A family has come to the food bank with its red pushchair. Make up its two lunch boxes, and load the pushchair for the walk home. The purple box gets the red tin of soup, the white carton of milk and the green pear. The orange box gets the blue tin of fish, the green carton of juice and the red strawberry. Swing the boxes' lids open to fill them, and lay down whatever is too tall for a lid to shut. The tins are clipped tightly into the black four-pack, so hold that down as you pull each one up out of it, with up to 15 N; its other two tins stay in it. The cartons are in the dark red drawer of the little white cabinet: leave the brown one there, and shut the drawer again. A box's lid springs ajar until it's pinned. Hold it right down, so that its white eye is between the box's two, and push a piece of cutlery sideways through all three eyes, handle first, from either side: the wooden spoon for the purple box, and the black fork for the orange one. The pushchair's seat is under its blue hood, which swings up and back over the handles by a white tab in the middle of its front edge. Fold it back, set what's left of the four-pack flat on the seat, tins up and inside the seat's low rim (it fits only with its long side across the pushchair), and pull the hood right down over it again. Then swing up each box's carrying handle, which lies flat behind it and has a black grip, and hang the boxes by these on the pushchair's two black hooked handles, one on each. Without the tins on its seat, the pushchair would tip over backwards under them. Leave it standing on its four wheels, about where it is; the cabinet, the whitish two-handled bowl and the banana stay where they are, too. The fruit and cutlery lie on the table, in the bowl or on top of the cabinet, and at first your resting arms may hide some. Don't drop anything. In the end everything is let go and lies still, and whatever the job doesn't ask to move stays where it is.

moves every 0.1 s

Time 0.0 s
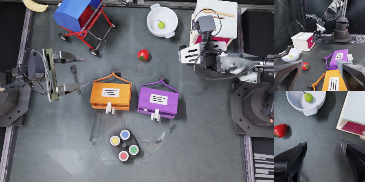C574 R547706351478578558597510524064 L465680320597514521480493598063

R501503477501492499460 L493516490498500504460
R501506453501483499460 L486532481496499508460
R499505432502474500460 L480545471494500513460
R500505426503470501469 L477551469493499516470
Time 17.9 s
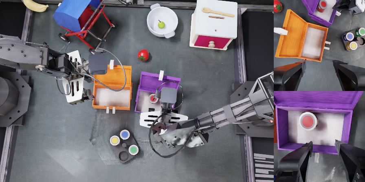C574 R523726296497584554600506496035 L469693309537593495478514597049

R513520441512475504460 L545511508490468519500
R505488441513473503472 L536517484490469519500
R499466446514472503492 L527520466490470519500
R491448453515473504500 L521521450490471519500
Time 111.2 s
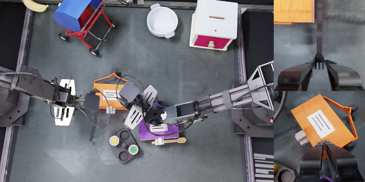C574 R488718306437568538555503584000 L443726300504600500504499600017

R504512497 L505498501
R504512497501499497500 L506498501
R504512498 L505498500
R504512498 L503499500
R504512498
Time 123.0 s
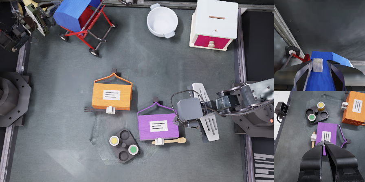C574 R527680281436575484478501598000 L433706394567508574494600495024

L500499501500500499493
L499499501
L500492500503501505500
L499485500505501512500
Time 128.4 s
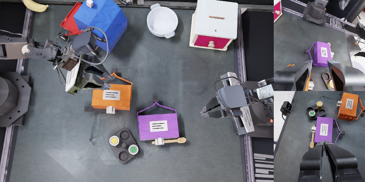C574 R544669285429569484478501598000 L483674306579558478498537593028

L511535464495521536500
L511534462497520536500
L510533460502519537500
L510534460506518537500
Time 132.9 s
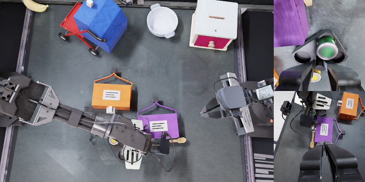C574 R544669284429569484478501598000 L489726268477597503507498600016

L500470499
L501461499
L502461499
L502466500
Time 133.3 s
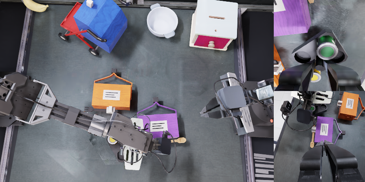C574 R544669284429569484478501598000 L489717268476597504507498600016

L502478499
L501487500
L502491500
L501492499
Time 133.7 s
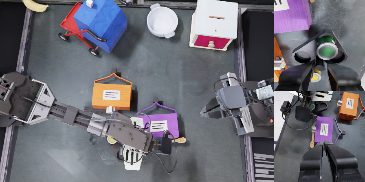C574 R544669284429569484478501598000 L489714268476597504507498600016

L502492499
L502493500
L501495499
L500497500
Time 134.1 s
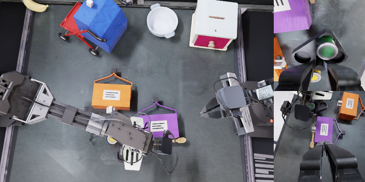C574 R544669284429569484478501598000 L489713268477597503507498600016

L500498500
hold
hold
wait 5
L489482504500495500490
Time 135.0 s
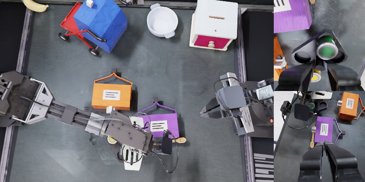C574 R544669284429569484478501598000 L489712268478597503507498600015

L478464506500492500490
L462453511499483500490
L451454515499477501490
L445458520499471501490
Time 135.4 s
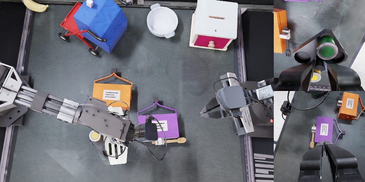C574 R544669284429569484478501598000 L475695271479598498485499599015

L445461525499467501490
L449473537500464502490
L452482547499462502490
L459494558499460502490
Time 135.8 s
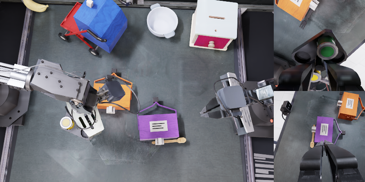C574 R544669284429569484478501598000 L458682285484598489443500583015

L464502564499458502490
L467506566499457503490
L468507566499457503490
L467507565498458503490
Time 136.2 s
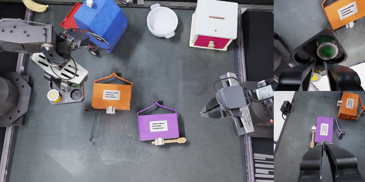C574 R544669284429569484478501598000 L446680309494598482409502542015

L467507565498458503490
L467507565498459503490
L467507565498461503490
L466507566497464504490
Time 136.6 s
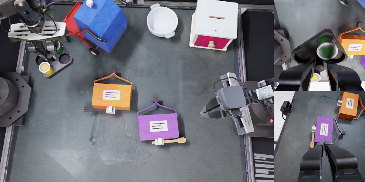C574 R544669284429569484478501598000 L435679333505598481400504494015

L466507566496467503490
L473510568496472503490
L481512571496476502490
L500520570497486502490
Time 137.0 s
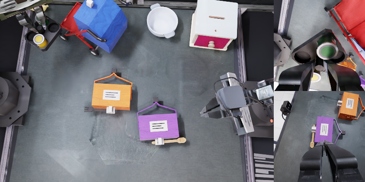C574 R544669284429569484478501598000 L426680356510598483408502461015

L515527570497494501490
L527533566497499501490
L532536565497499501490
L532540553
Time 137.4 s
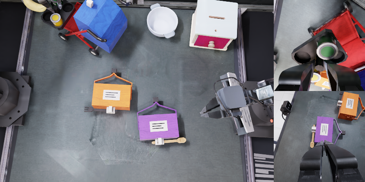C574 R544669284429569484478501598000 L436689378510598482409502458015

L532544541
L527540521
L522536505
L517528497
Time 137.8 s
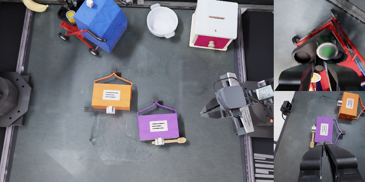C574 R544669284429569484478501598000 L445698385511598483409503458015

L512524496
L506520496497500501490
L502516497497500502490
L500514498497500502490
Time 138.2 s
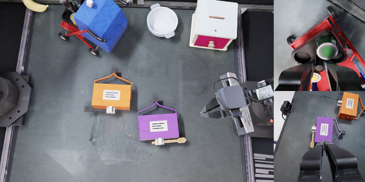C574 R544669284429569484478501598000 L447701385511598483409503459015

L500513497497500502490
L500513498496500502490
L500513497496500502490
L500509498
L500505499
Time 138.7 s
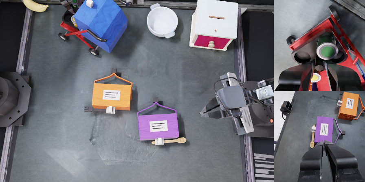C574 R544669284429569484478501598000 L447703384510598481409501459015

L500502499
hold
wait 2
L500506499501499501490
L501512498
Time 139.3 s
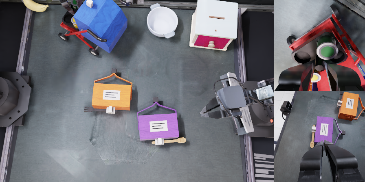C574 R544669284429569484478501598000 L447705384509598480409500458015

L502513499
L502512500
L500509501
L500507500
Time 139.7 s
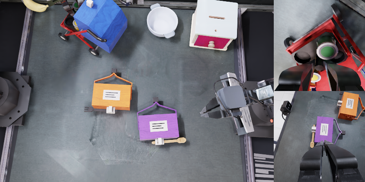C574 R544669284429569484478501598000 L447709383509598481409500458015

L500504500
L500502501
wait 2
L501501501501500500514
L500501501501501500511
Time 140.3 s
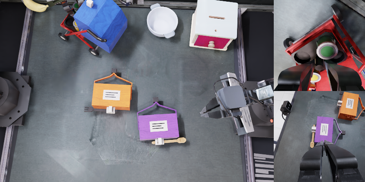C574 R544669284429569484478501598000 L447709383509598481410500457021

L500501501501501500508
hold
L498478497
L496455494501502500500
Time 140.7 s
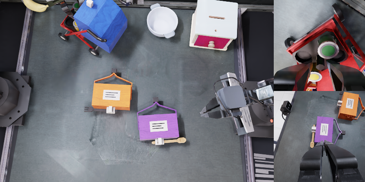C574 R544669284429569484478501598000 L447707383508598481409499458025

L490436485510509503500
L483431478518515505500
L479433470524521508500
L475438465527525511500
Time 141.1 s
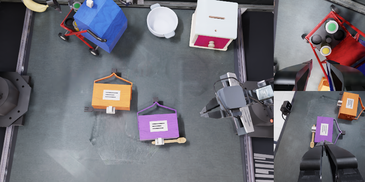C574 R544669284429569484478501598000 L441684375500600501403500477025

L478443462529527513508
L482447461530528513508
L507463462530529513505
L530478466530529513500
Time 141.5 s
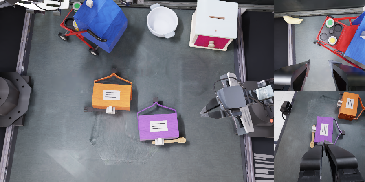C574 R544669284429569484478501598000 L439668360493592538401488510033

L551491490529527513500
L559496515528525513500
L554499532523518509500
L547498535518514506500
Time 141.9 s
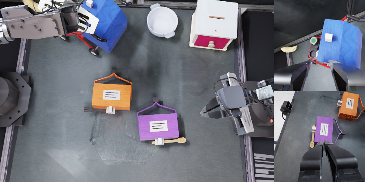C574 R544669284429569484478501598000 L457667362497576565410469532033

L532501530511508503500
L519505525506504502500
L508502518504501500500
L503498512
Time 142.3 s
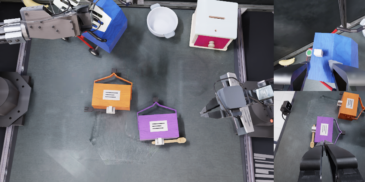C574 R544669284429569484478501598000 L464669368500571570413465536033

L501497507
L501497506
L501498505
L500498505
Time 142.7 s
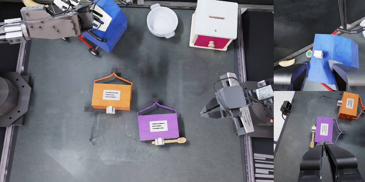C574 R544669284429569484478501598000 L464669369500571571414464536033

L500497504
L501497503
L501498502
hold
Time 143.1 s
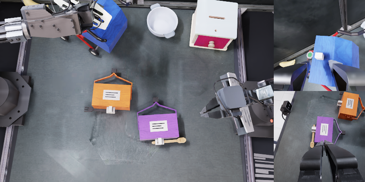C574 R544669284429569484478501598000 L465668370500570571413465535033

hold
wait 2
L499508507
L499517515
L497519516
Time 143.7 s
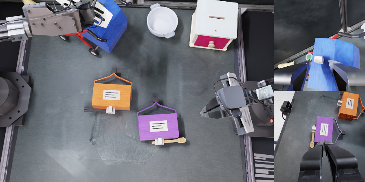C574 R544669284429569484478501598000 L465671373501570572413465535033

L497518513
L498512506
L499507502
L498505499499499501486
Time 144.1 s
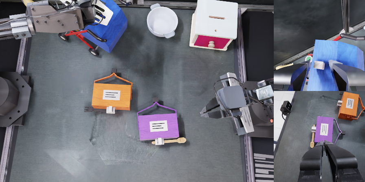C574 R544669284429569484478501598000 L465673376501570572413465535030

L497504498499499501486
L498503498499500501492
L498503499
L493502502497500494500
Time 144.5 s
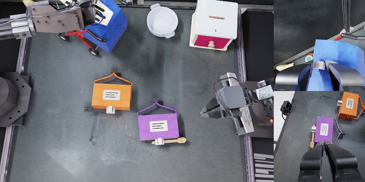C574 R544669284429569484478501598000 L465674376501570571413466535021

L486502505495501487500
L477501511493500478500
L471501515491499473500
L467505517490499470500
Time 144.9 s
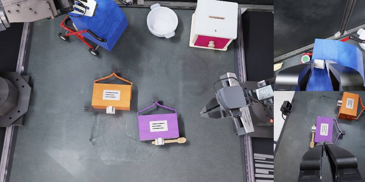C574 R544669284429569484478501598000 L458674379521574564408493538020

L467508519490499468500
L471510516491498470500
L475511514492497473500
L481511510493497477500
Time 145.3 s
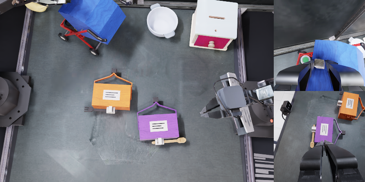C574 R544669284429569484478501598000 L448678385545570556411528536021

L484511509493497479500
L488510508493497481500
L489511507493496482500
L490510507493496482500
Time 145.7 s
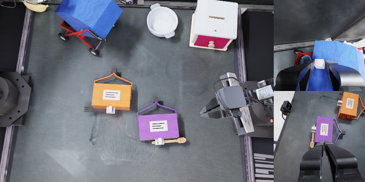C574 R544669284429569484478501598000 L443682388558563551418548532020

L490512507493496482500
L489515507492496481500
L489517507491496480500
L489520507489495476500
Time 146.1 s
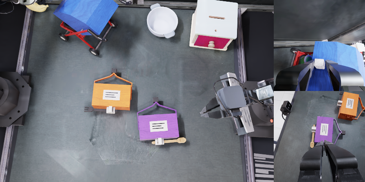C574 R544669284429569484478501598000 L438687390569554548430566526020

L488524508488495473500
L488529508487494469500
L489533507486493466500
L492532506486492467500
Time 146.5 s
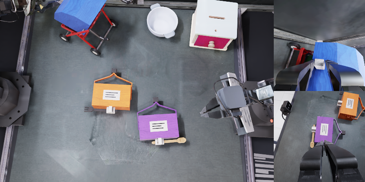C574 R544669284429569484478501598000 L434698393582536544456590508021

L494531505487492468500
L497527503489493473500
L498522502491494478500
L499511501495496487500
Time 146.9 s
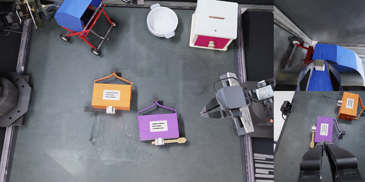C574 R544669284429569484478501598000 L434707394587517546485598491020

L499504500499498494500
L499502500500499499513
L498502500501499500513
L498501499501499500508
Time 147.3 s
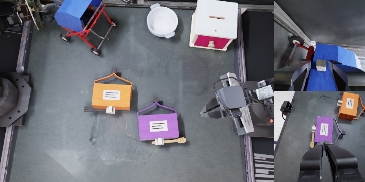C574 R544669284429569484478501598000 L434708394587516546488599490032

hold
hold
hold
hold
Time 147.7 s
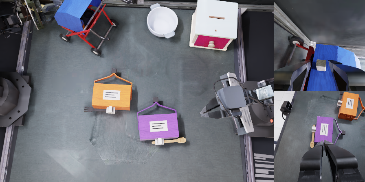C574 R544669284429569484478501598000 L433707394587515547488599491033

hold
hold
R492514509494507491540 L483496487501501506500
R484528518488514483540 L465492475502502512500
R480534526484522476531 L458488471504505526500
